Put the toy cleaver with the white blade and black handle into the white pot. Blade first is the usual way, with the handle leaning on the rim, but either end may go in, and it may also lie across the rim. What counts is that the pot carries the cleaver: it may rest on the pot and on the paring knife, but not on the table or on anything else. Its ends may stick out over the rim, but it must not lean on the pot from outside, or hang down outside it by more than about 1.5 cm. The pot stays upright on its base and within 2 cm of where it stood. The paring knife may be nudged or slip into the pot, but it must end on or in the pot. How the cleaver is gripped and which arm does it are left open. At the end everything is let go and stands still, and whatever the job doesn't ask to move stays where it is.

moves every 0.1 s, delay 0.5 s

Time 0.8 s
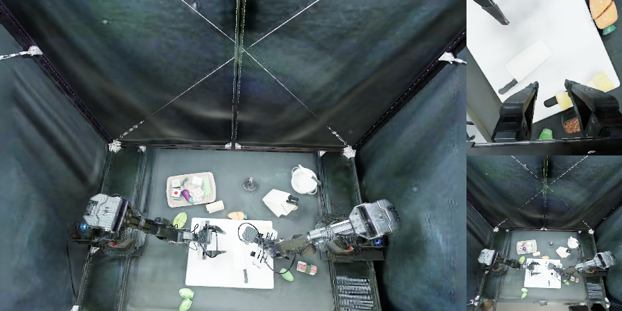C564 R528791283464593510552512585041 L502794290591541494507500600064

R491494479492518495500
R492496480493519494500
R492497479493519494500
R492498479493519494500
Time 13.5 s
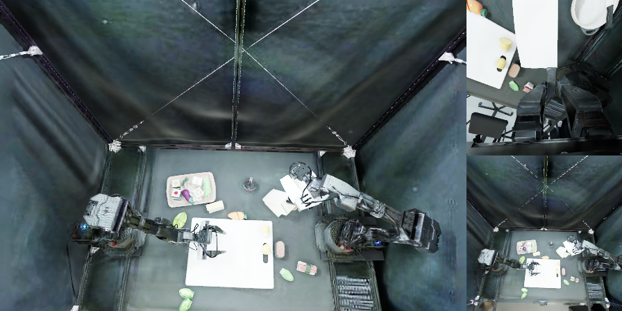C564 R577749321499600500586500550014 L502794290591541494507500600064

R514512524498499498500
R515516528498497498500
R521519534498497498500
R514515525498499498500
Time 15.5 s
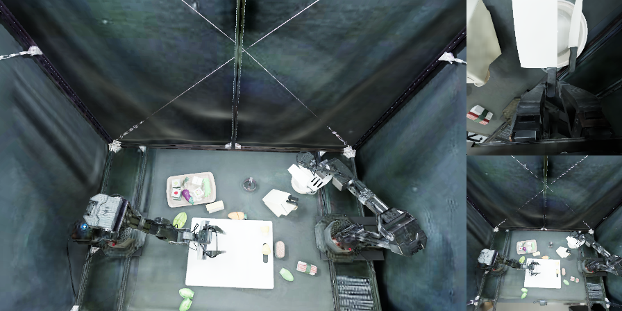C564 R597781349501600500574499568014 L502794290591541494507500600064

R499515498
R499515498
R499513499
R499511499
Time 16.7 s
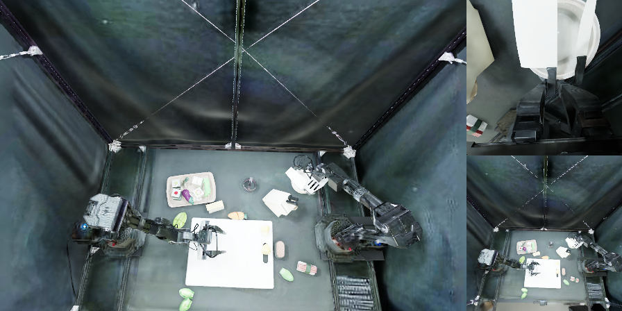C564 R597791349501600500573499568014 L502794290591541494507500600064

R499507498
R499507498
R499507498
R499507498
R499506498
R499504498
R499503499
R499502499
R499502499
R499502499
R499502499
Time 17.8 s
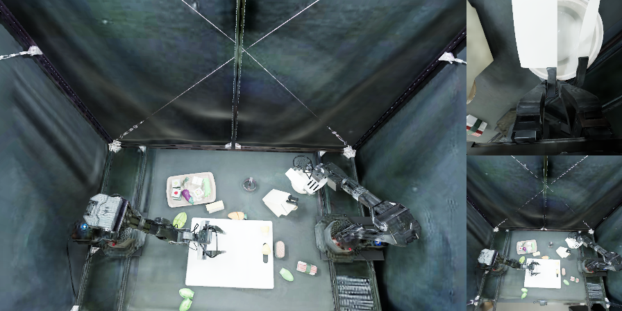C564 R597792349501600499573500568014 L502794290591541494507500600064

R500502499
R500502499
R500502499
R500502499
R499502499
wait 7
R500500500500500500514
R500500500500500500513
R500500500500500500509
hold
hold
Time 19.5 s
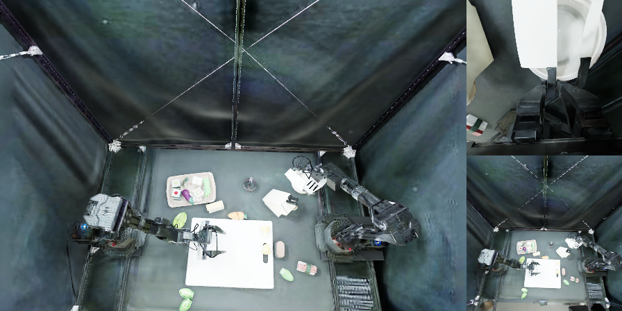C564 R597793348502600498573500568014 L502794290591541494507500600064

hold
R500492500
R500484500
R501470499
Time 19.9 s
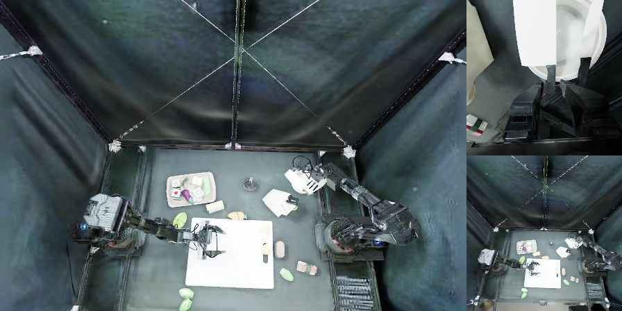C564 R597793348502600498573500568026 L502794290591541494507500600064

R502460497
R505455491
R508455485
R509462482
R510468482
R506480489
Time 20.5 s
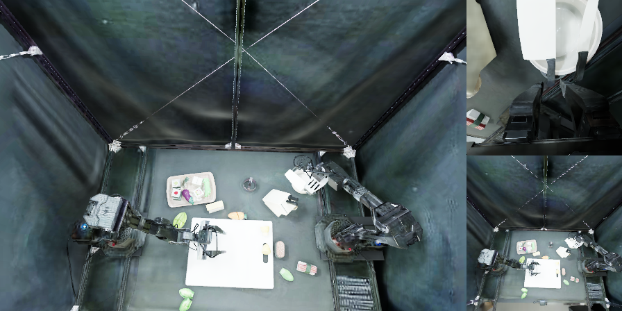C564 R598787347502600497573501568026 L502794290591541494507500600064

R502490496
R500495501
R499496502
R499496502
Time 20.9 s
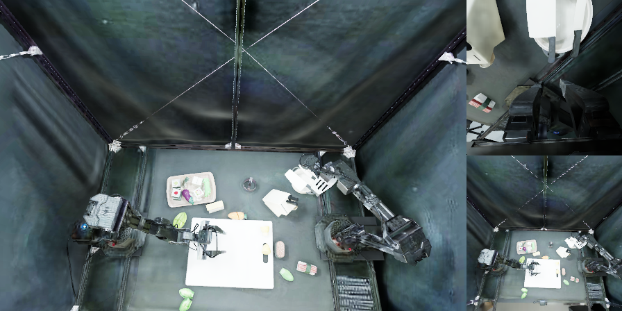C564 R600774342502600497573500568026 L502794290591541494507500600064

R499496503
R499496503
R499497502
R499497502
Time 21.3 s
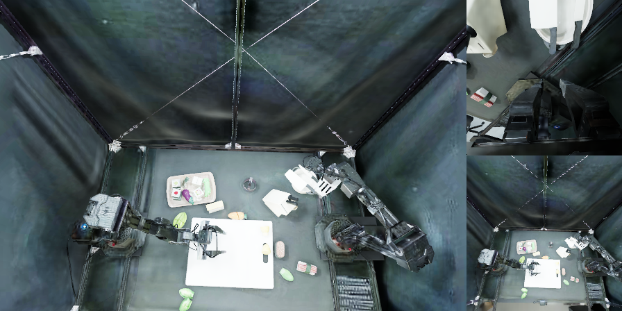C564 R602771339502600497573500568026 L502794290591541494507500600064

R499497502
R499497502
R499497502
R499497502
R499498501
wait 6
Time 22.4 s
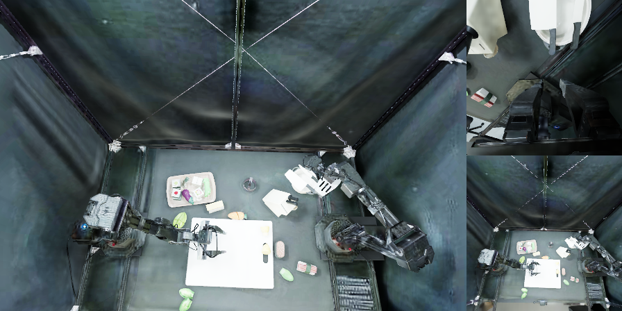C564 R601770340502600498573500569026 L502794290591541494507500600064

hold
hold
hold
hold
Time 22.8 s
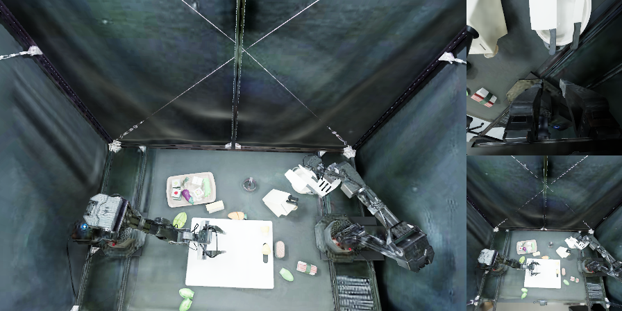C564 R601770340502600498573500569026 L502794290591541494507500600064

hold
hold
hold
hold
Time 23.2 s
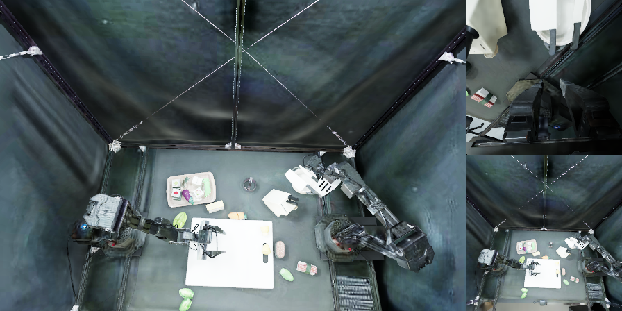C564 R601770340502600498573500569026 L502794290591541494507500600064

done
